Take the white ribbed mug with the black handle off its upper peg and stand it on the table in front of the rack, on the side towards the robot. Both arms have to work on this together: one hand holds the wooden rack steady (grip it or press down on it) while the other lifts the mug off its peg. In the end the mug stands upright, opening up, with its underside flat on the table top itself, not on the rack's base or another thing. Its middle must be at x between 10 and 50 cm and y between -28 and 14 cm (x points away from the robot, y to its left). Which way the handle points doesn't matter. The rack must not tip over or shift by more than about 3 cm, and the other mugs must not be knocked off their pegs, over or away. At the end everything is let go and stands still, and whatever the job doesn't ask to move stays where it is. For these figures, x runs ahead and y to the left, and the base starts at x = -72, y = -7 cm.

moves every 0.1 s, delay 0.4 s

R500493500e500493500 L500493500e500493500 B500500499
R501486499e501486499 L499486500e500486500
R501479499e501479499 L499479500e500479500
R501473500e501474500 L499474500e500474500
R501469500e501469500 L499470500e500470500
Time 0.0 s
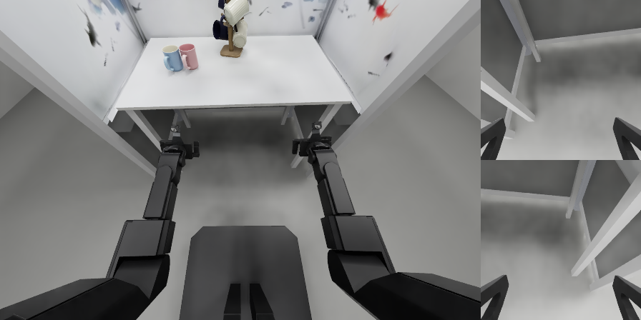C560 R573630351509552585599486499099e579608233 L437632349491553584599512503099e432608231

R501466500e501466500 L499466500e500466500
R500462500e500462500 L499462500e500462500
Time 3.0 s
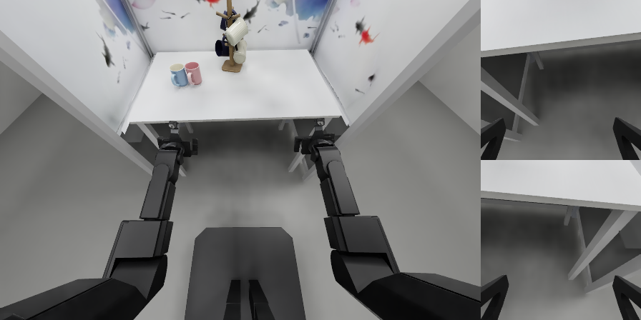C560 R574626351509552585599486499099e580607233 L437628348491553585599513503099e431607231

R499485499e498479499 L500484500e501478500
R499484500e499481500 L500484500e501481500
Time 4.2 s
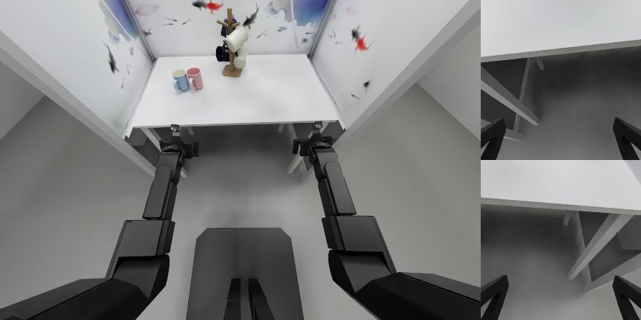C560 R574630351509553584599486499099e579607233 L437631349490553584599512503099e432608231

R495485499504496506500 L511478499503505498460
R490471497506492513500 L520458497506509496460
R494461495508492514500 L524439499510511496475
R501464492507492513500 L522441495510512497500
R497467490506491513500 L522444494509512497500
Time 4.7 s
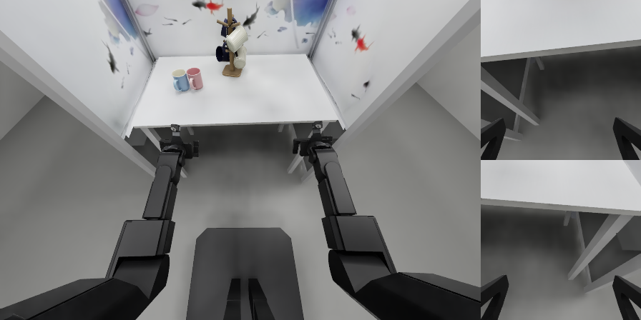C560 R572629351506552585599488500099e579607233 L438631348492553584599512502092e432608231

R497467492506492513500 L523445493508511497500
R496467492507492514500 L525444495509511497500
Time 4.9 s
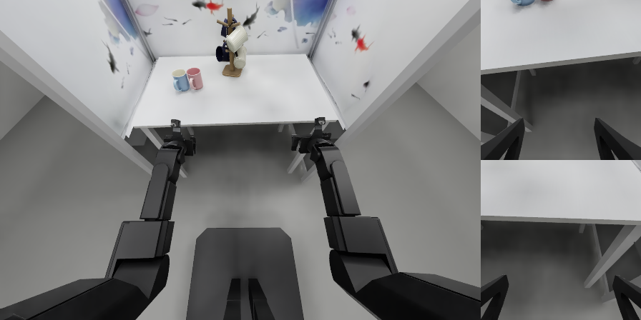C560 R568622352494548588600500507099e580607232 L443622349500549587600508496060e432608231

R496468493507492513500 L525441496510512497500
R497469492506492513500 L524438498510512497500
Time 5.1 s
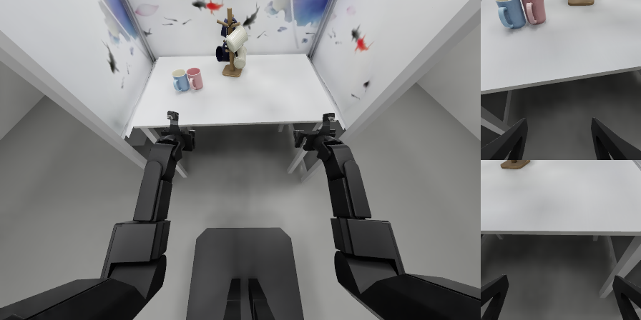C560 R567616351486543589599508512099e582607231 L446613349506545589599506490058e430607230

R496468493506492513500 L523436499511511497500
R496467494506492513500 L525438498511512497500
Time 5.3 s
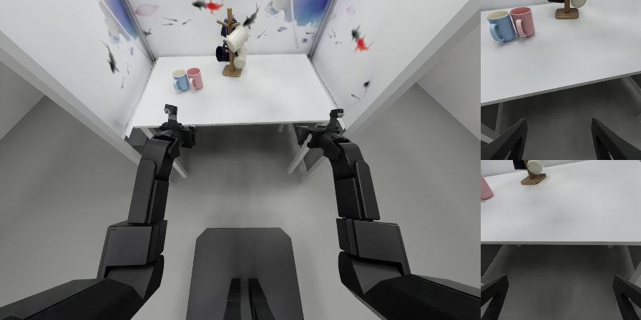C560 R565607349472535590595521522099e584606230 L452602347516541590598503481059e429607231

R495465495506492514500 L526440496510512497500
R495464496507492514500 L524440496510511497500
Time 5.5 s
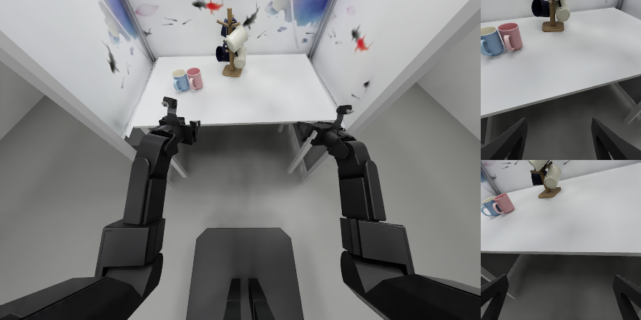C560 R563602348465529589592527527099e585606230 L456596346523537590597501475059e428607232

R495461498508492514500 L526439496510512496500
R499475501505496507500 L516461497507507498500
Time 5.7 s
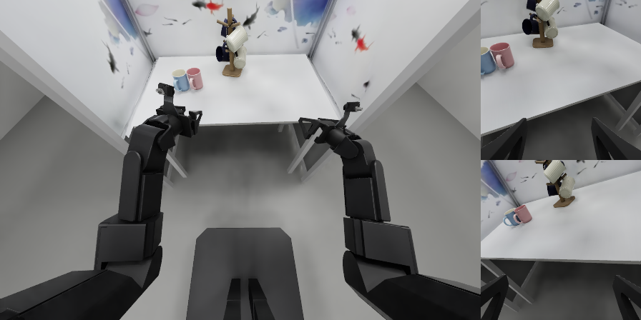C560 R561595347456521588587536535099e586605230 L461584345531531590595500468059e427606235

R503490502 L505482499505502501500
R504497502 L501497498
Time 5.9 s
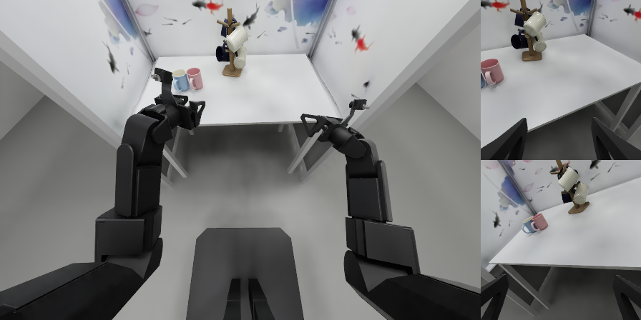C560 R559588344447510584577546543099e587605230 L467571345541524588591499458059e427605241

R504496502 L502499498
R504497502 L501499498
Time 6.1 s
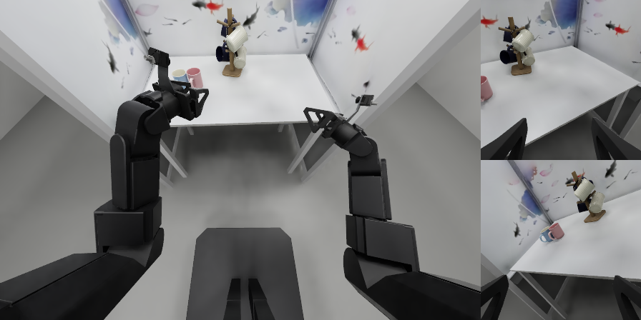C560 R557582344442502582571551549099e587605231 L471563344547519586588498453059e427604246

R504497502 L501499498
R503497502 L501499498
